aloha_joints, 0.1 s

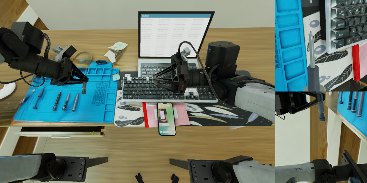R joints 15 84 43 9 -71 57, 277 -64 200, 4 98 -17, 4 -18 -98, 37. L joints 2 89 71 -63 39 -2, 300 206 161, 14 -62 -77, -3 -78 63, 13. Camera 56 -5 551, 45 2 -89, 2 -100 -1
[0.043, 1.553, 1.233, -1.106, 0.679, -0.030, 0.14, 0.255, 1.462, 0.759, 0.151, -1.231, 0.999, 0.38]

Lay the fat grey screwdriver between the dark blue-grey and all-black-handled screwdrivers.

[0.120, 1.548, 1.211, -1.144, 0.552, 0.068, 0.00, 0.151, 1.434, 0.801, -0.134, -1.357, 0.819, 0.39]
